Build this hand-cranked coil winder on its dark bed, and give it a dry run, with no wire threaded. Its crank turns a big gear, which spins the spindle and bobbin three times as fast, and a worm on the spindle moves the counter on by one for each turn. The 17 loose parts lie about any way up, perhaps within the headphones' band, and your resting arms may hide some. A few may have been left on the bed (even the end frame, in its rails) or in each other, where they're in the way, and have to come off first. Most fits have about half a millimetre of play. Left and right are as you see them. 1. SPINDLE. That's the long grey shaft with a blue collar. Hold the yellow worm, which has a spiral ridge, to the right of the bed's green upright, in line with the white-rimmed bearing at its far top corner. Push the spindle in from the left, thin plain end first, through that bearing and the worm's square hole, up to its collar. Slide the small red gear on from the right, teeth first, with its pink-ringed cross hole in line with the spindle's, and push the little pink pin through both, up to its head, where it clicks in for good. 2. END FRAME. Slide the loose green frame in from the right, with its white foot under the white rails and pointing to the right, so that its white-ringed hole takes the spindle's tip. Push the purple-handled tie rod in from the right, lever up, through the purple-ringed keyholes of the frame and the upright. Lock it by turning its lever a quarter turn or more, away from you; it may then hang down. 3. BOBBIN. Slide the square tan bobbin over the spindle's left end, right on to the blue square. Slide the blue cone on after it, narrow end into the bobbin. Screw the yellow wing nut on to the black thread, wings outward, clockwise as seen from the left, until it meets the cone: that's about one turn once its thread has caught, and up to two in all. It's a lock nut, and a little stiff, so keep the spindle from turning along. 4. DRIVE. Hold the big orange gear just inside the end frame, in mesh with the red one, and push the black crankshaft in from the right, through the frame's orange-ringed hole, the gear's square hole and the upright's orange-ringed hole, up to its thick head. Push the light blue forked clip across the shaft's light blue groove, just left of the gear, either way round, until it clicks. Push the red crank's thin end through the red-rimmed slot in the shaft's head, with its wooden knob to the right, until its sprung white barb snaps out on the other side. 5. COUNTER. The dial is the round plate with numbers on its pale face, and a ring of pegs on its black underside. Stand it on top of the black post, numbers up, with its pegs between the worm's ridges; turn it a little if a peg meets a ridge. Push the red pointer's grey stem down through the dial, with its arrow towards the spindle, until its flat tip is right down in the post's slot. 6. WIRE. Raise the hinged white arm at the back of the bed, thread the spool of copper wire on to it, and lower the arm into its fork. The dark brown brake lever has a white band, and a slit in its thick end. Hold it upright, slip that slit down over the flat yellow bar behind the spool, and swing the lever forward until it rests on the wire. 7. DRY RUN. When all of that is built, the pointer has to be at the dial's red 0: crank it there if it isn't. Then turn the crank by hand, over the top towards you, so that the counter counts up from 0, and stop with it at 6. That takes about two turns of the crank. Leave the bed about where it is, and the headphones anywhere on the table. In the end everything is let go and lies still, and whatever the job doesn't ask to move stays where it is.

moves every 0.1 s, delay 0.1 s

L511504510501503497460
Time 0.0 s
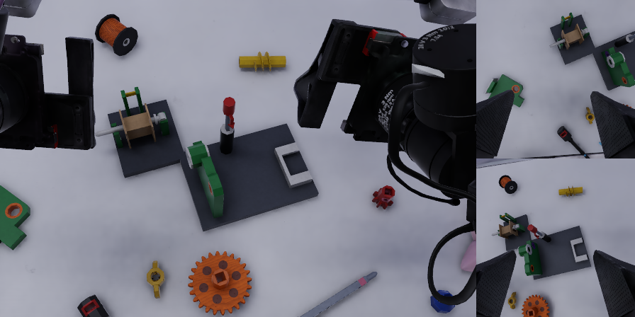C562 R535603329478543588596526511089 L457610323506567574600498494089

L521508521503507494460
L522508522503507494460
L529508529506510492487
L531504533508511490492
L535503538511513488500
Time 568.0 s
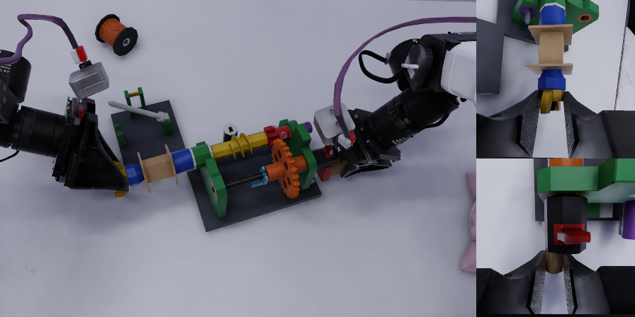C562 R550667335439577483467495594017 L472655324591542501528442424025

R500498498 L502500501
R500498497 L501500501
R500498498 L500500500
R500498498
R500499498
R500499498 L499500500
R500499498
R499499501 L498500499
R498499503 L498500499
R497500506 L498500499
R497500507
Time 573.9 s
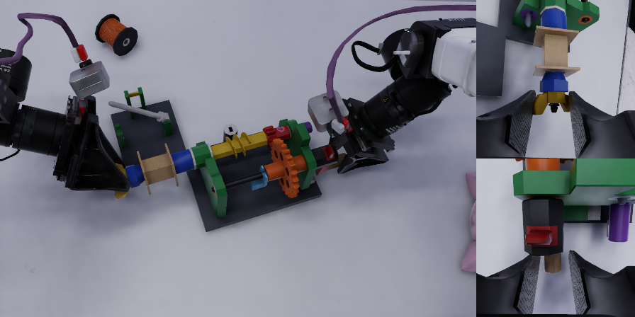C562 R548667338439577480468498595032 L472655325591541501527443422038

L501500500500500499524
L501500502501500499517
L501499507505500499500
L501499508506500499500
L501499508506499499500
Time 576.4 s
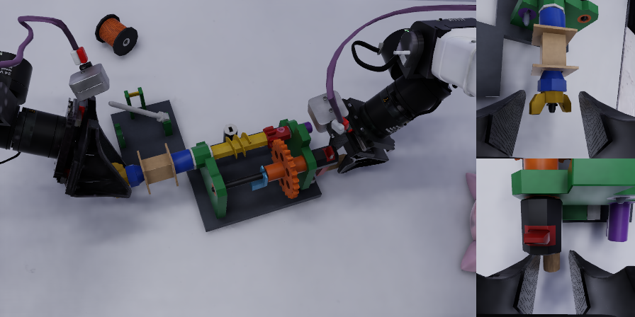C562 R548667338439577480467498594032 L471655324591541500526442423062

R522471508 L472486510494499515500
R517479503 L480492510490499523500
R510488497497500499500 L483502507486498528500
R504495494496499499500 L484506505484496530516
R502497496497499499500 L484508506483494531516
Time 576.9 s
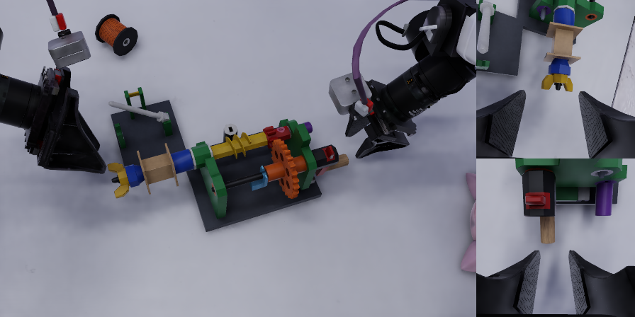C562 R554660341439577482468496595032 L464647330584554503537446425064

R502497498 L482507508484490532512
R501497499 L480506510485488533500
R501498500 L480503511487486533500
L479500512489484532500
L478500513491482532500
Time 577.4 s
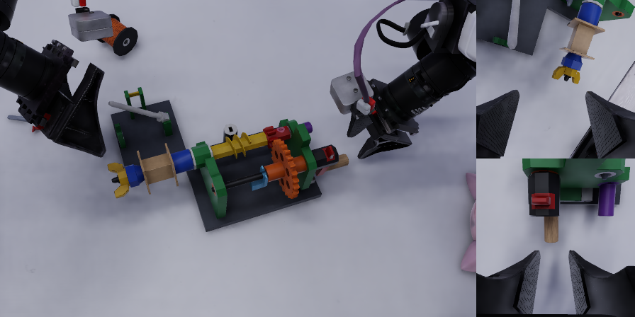C562 R554658340440577481467498594032 L461643334563578503560454434077

R501503499 L478499514492481531500
R501503500 L478499517495480531500
R500503500 L478500519497479530500
R500503500 L478502521499478529500
R500503500 L478502523501477528500
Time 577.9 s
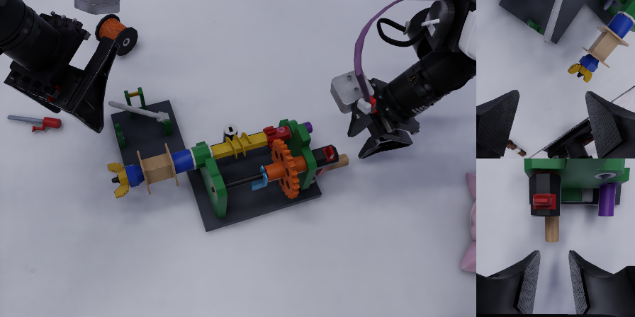C562 R554658340440577480467498594032 L457638339537592511582473450077

R500503500 L479503527503476527500
R500503500 L480503531505475527500
R500503501 L482505534508475526500
L483506536510475525500
L485509538512474523500
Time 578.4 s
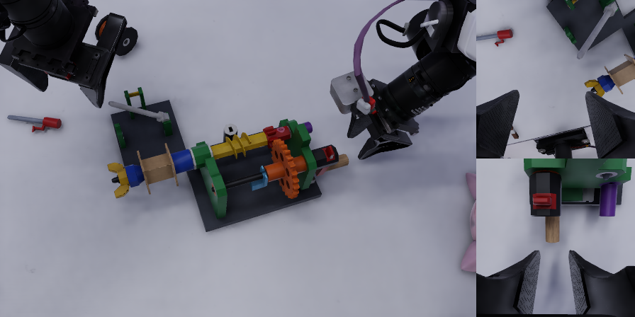C562 R554659340440577480467499594032 L454636347510597522595497470077

L486509544515474522500
L489511550518474521500
L490513553520474520500
L493517555522475519500
L495519556524475518500
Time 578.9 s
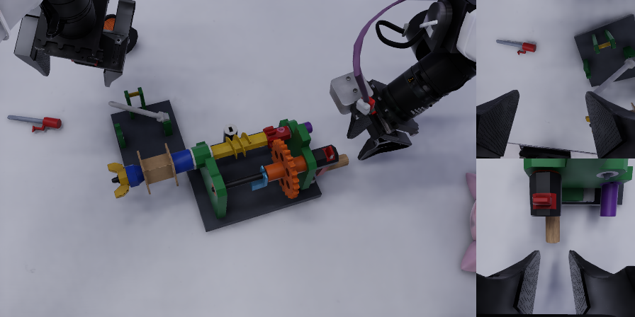C562 R554659340440577479467499594032 L454639358485593533598518496077

L497520557525475517500
L498519557527475516500
L499518555529475515500
L499517552530475515500
L500514549531476514500
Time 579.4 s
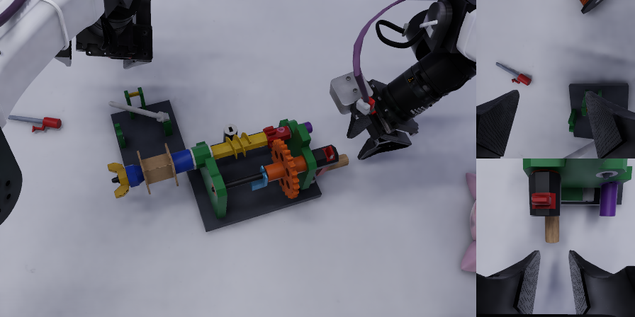C562 R554659340440577480467499594032 L456649372464581545593528523077

L501512547531477513500
L501509541530478511500
L500506537530479511500
L500504533529480510500
L500504530529481510500
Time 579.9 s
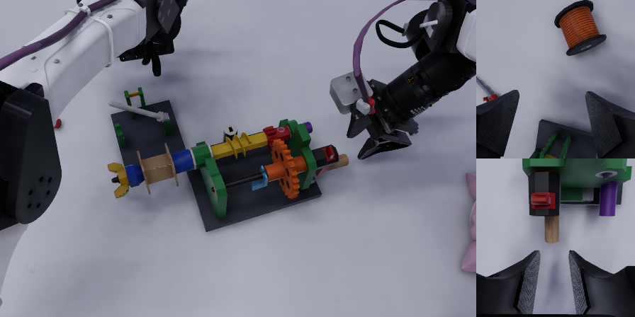C562 R554659340440577480467499594032 L460657383448565555584526547077

L501504527528482509500
L501505524528482509500
L499501519523485508500
L499499517522486508500
L498498514521487508500
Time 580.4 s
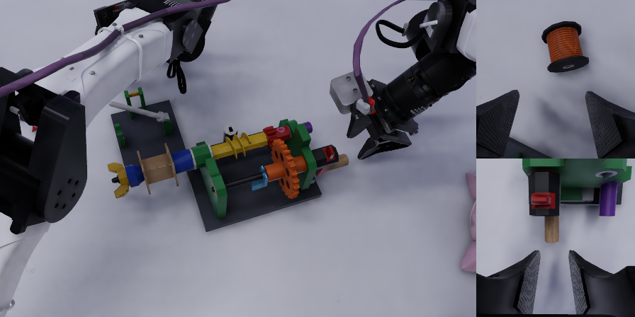C562 R554659340440577480467499594032 L463662389439551560576517563077

L498498514521487508500
L497499511517489508500
L498500509516489508500
L497500508517489508500
L498500508518489508500
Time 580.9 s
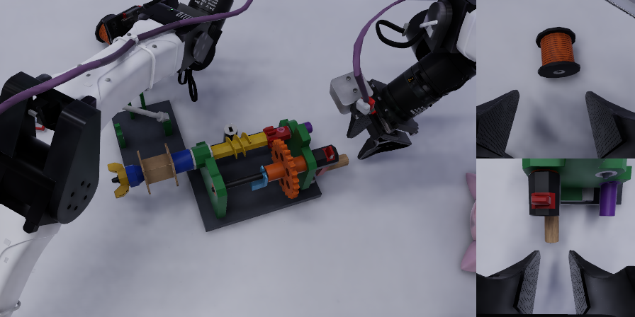C562 R554659340440577480467499594032 L465663392434542562571509570077

L499501506517490508500
L497501504513491508500
L495502502510492508500
L493503501507492508500
L492502501507493507500
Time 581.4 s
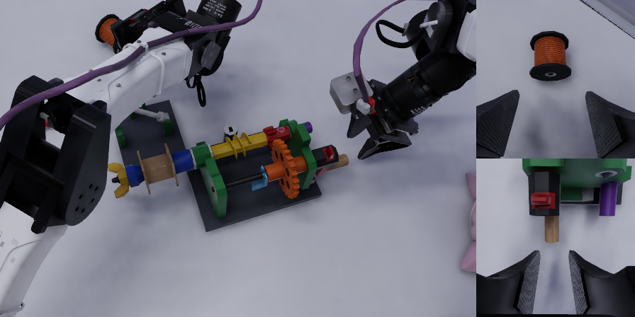C562 R554659340440577480467499594032 L467663394431536563568501573077

L492501501506493507500
L492500499505494508500
L492500499505494508500
L494499499504495507500
L495494499504496505500
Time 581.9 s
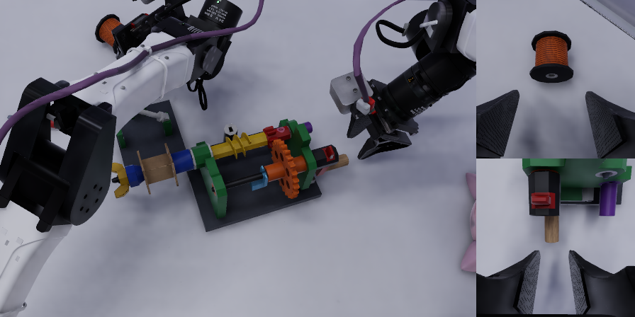C562 R554659340440577480467499594032 L465665394428532562566501575077

L497491500503497503500
L498490501503498501500
L499493501
L499499499
L499502498
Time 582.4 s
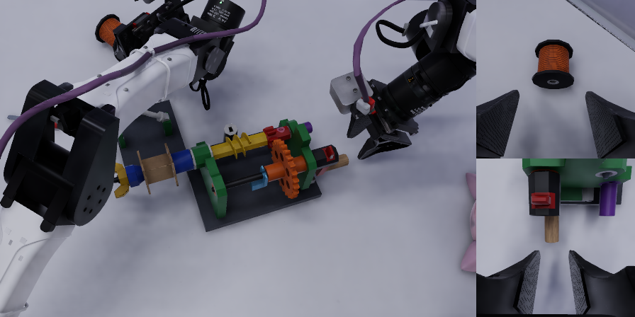C562 R554659340440577480467499594032 L465663395425527561563500577077

L499503498
L499503498
L499503498
L499503498
L500503498
L500502498
L500502499
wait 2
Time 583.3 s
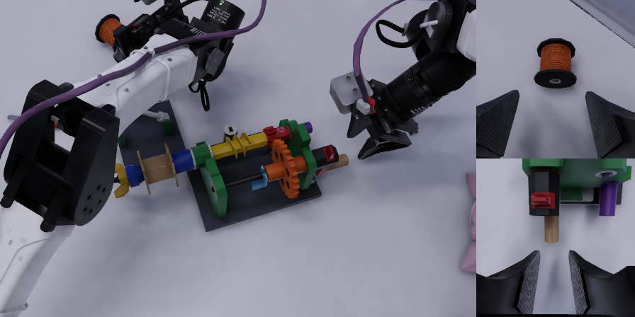C562 R554659340440577480467499594032 L464663394425527561563501578077

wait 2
L497505505500501499495
L493510509500502499495
L492510510
L493506513
L491499517504501498500
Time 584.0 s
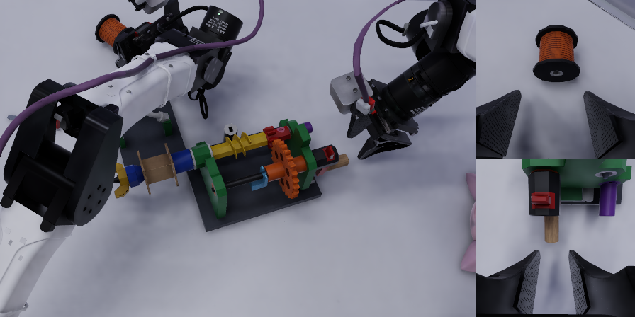C562 R554659340440577480467499594032 L464668394426528561565504576073

L489498517504500498500
L489500515503500499500
L489501513
L490503512
L490505511
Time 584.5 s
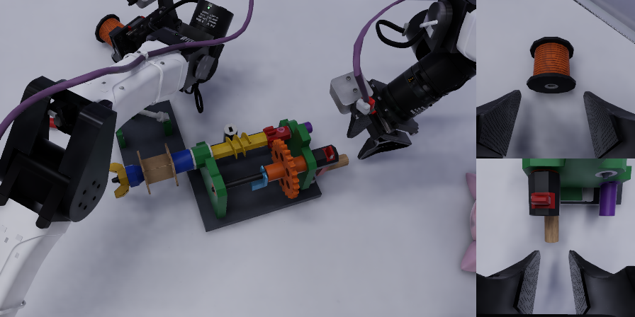C562 R554659340440577480467499594032 L462668397427528562565500576073

L490506510
L491507508
L492507506
L494508505
L495508504
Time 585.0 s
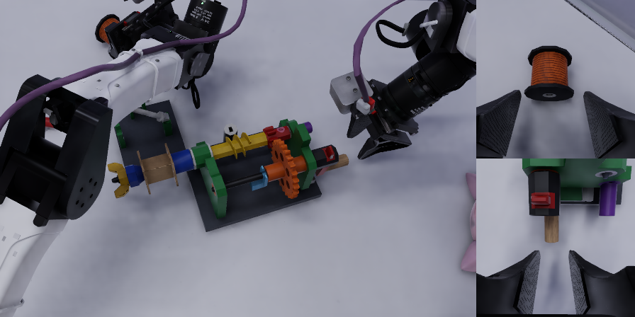C562 R554659340440577480467499594032 L461667399427527563565499576073

L495508504
L495508504
L495508504
L496506503
L498503502
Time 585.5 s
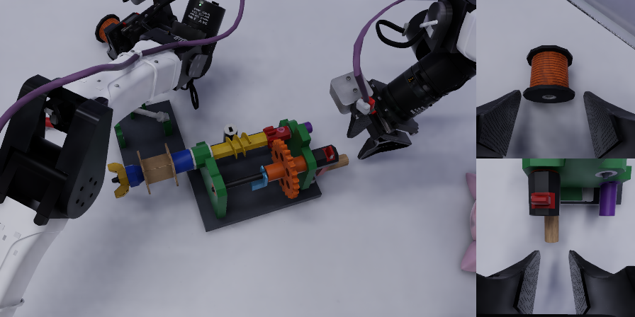C562 R554659340440577480467499594032 L460669400427527563565500576073

L501498501
L502495501
L502496501
L502496500
L502496500
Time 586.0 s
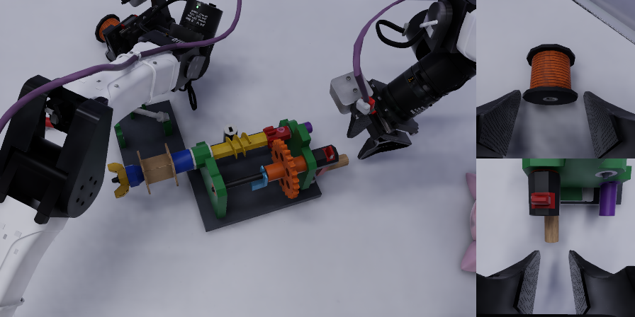C562 R554659340440577480467499594032 L459670400427528562565500576073

L502496500
L502496500
L502496500
L501497500
L501496500
L501496500
L501497500
L500497500
L500497500
L500497500
L500497500
L500497500500500500460
L500497500500500500460
L500497500500500500460
L500497500500500500460
L500497501500500500460
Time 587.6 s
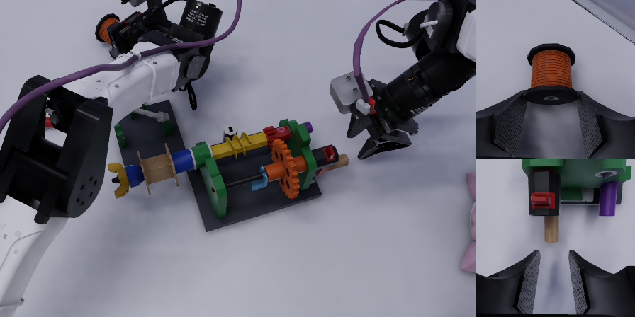C562 R554659340440577480467499594032 L459670400427528562565500576056

L500497500500500500460
L500497500
L500497501
L500497501
L500498501
L500498501
L500498501
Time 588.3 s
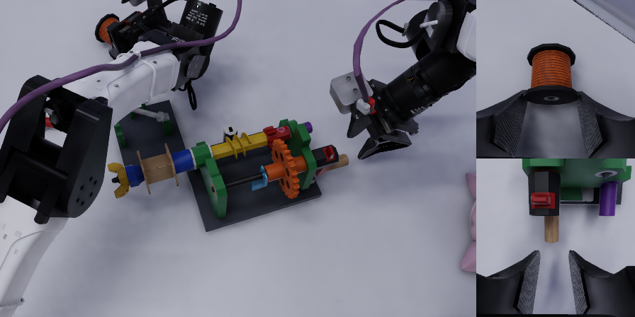C562 R554659340440577480467499594032 L459670400427528562565501576056

L501498501
L501498501
L501498501
hold
L500498501
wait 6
L500486500
L500473500
L498469498494504500490
L495468497487508501490
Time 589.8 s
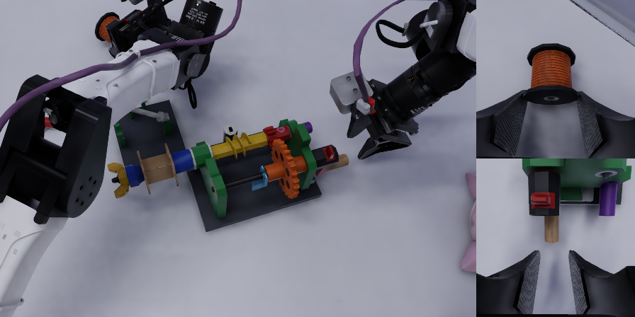C562 R554659340440577480467499594032 L459668400427528562565501576056

L493475493480512503490
L489485491475514505490
L486495489472516506490
L485502486471517506490
L487504484471518506490
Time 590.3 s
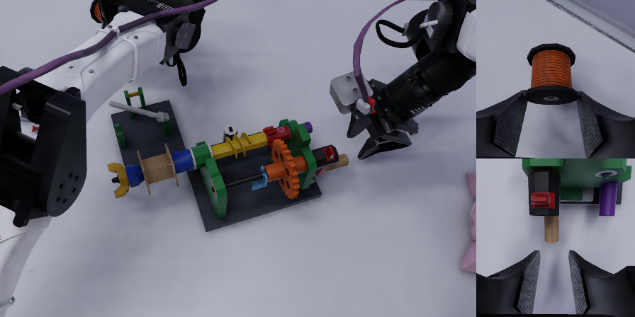C562 R554659340440577480467499594032 L458657400436539566575513565056

L488504482471519506490
L489505479471520506490
L489507478471521505490
L489508475471522505490
L489507475472522504490
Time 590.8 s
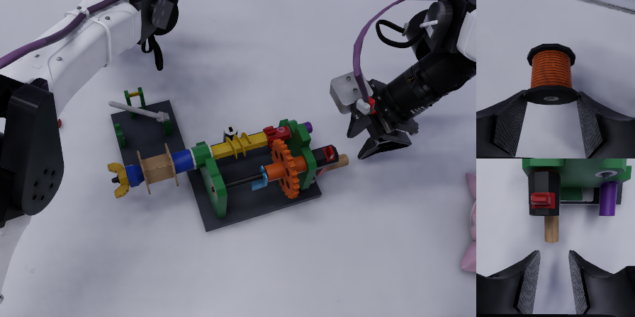C562 R554659340440577480467499594032 L456654396448554566585530543056

L489506474473523504490
L491505473473524503490
L492504471474525503490
L492504470475525502490
L493504469476526502490
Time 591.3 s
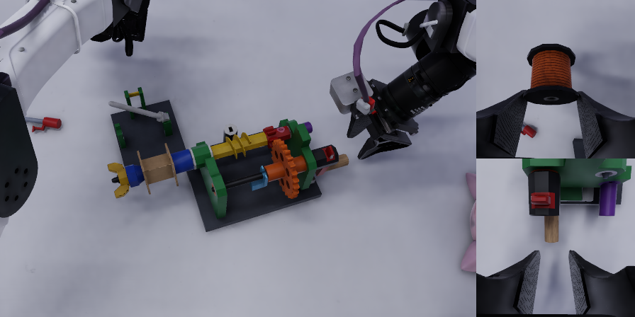C562 R554659340440577480467499594032 L453651390463569562592538511056

L494503468476526501490
L495503467477527500490
L495503466478527499490
L496502464479528498490
L497501464480528497490
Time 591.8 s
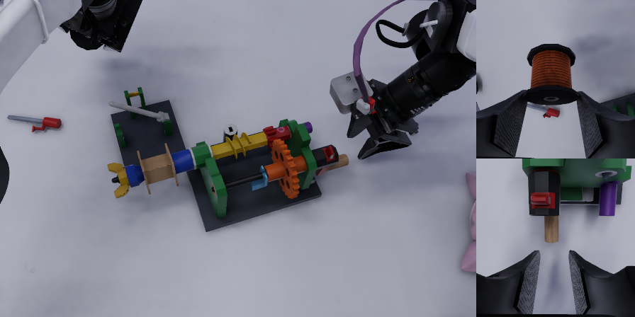C562 R554659340440577480467499594032 L451647381481581555590537478056

L499500463481529496490
L500500462482529495490
L501502462483528495490
L502502463484527494490
L503503464485526494490
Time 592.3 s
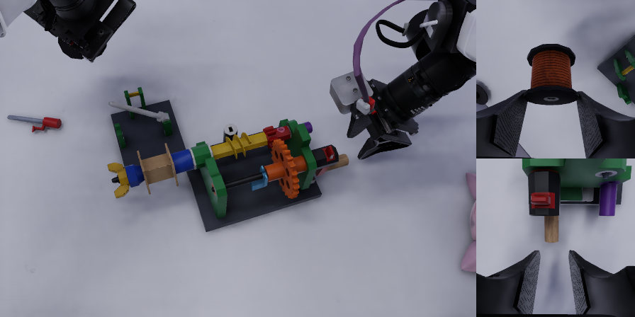C562 R554659340440577480467499594032 L450641372500589546581527448056

L504503465486525493490
L505504464487524492490
L506503464488524491490
L507502464489524491490
L508500465490524490490
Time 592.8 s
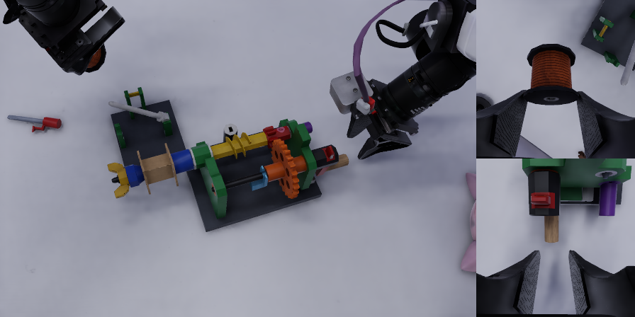C562 R554659340440577480467499594032 L451636363516592536566517427056

L509501464491523489490
L510502464491523488490
L508506470491517490490
L509506473492517490490
L510508474493516490490
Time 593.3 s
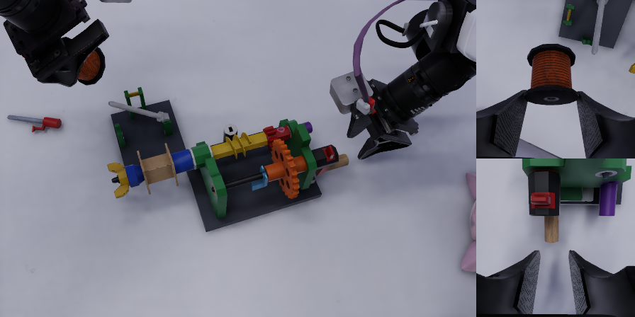C562 R554659340440577480467499594032 L452631355531590529550510414056

L509509473492515490490
L508509477493511492490
L508510480493510492490
L508515481493509493490
L507518481493509492490
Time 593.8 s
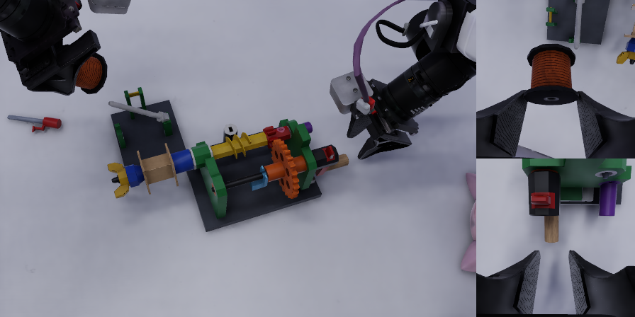C562 R554659340440577480467499594032 L453631351540589524539507408056

L507519482493508492490
L507517484495508492490
L508514488496507493490
L507511491496505493490
L507509493496504494490
